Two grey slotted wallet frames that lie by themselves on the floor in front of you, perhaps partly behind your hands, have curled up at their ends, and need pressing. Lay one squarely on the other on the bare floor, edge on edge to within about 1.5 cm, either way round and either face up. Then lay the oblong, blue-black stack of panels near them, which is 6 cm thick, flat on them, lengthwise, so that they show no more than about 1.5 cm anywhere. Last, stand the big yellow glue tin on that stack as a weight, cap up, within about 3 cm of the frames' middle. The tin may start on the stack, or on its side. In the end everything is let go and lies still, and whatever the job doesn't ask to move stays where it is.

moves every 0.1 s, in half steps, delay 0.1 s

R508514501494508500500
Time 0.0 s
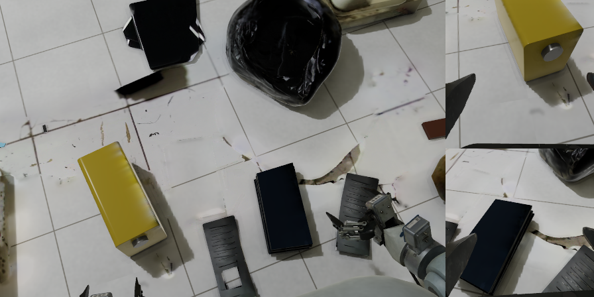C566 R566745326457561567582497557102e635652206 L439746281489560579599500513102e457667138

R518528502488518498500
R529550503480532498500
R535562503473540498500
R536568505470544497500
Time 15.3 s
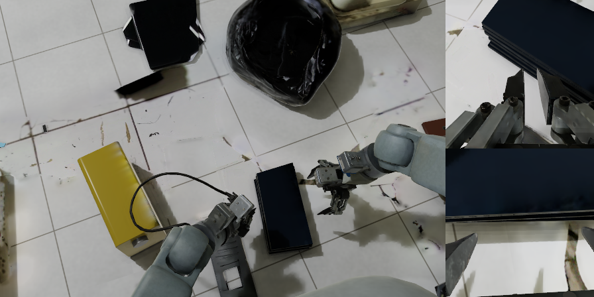C566 R556784335457590493482499598100e628654288 L520779331552569550569499428013e444703213

R492572491 L502564501e502498526
R486554491 L504560499e499498529
R480532491 L507548498
R473514493 L516528501
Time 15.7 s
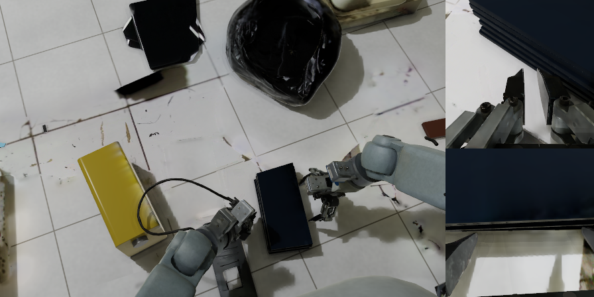C566 R552794334457590493482499598100e622661289 L522790331552570550569499428013e446703217

R469508490 L522516503
R462500488499498502500 L530498503501502498500
R454492487500496506500 L540484500502504494500e495498517
R446488485499496510500e494514494 L544478499502504492500e491496516
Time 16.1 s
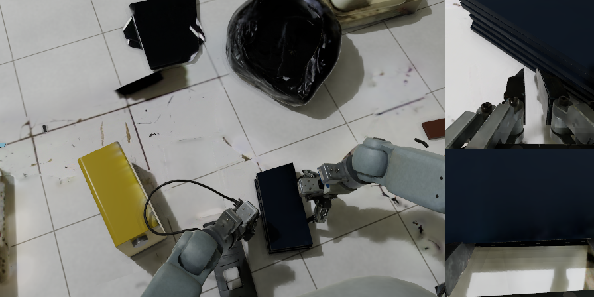C566 R549796333458591493482499598101e620663290 L524793332551570549570499429012e448703220

R440486483498496512500e492516493 L549474499504506493500
R442474486498496512500 L550460501504506493500
R441462488499496510500 L550446501503506490500
R442442490499496510500 L549424503504506489500
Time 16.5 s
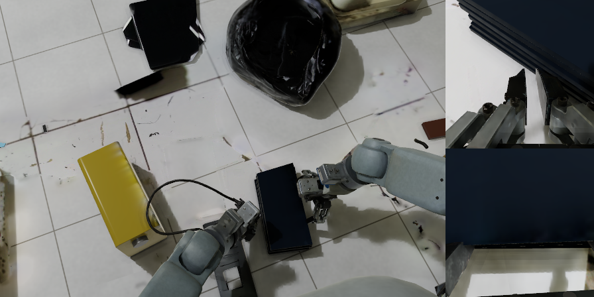C566 R548795333458591493482499598101e621663289 L524793331551571549570500428011e445702221

R446428493500496513500 L549410505506504489500e477494501
R445432495500496513500 L548412507506504489500e475494505
R448442492499496510500 L551422504505506491500
R448460492499496510500 L549440503506506489500
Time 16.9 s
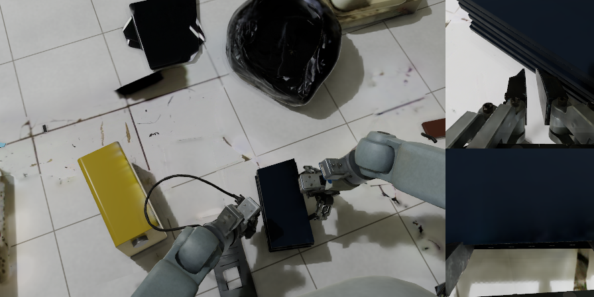C566 R548786333458591493482500598101e625658288 L524784331550571549570500428011e441702221

R448474492500496513500 L551452504506506489500
R449480490500496513500 L550462501506506489500
R449482488499496510500 L550462501504506489500
R449482488499496510500 L550462501504506489500
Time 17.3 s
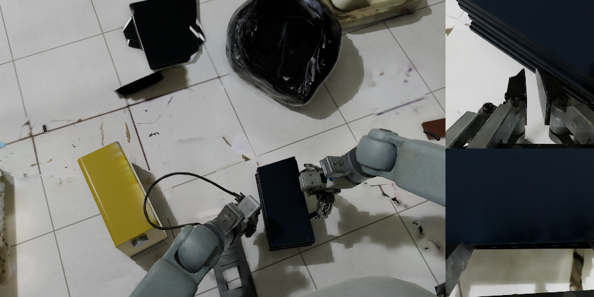C566 R548784333458590493482499598101e626657288 L524782331551571549570500428011e440701220

R449482490499496510500 L550462501504504489500
R449482490498496512500 L550462501504504489500
R449482490498496512500 L550462501504504489500
R449482490501496511500 L549462503506504489500
R448482492501496511500 L549462503506504489500
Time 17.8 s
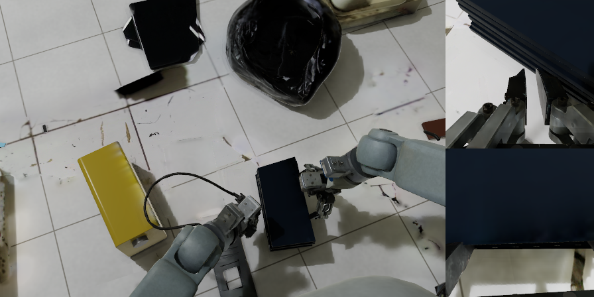C566 R548784333458590493482499598101e626657288 L524782331551571549570500428011e440701220

R449482490499496510500 L550462501504506489500
R449484488499496510500 L550462501504506489500
R449484490499496510500 L550462501504506489500
R449484490498496512500 L549462503504506489500
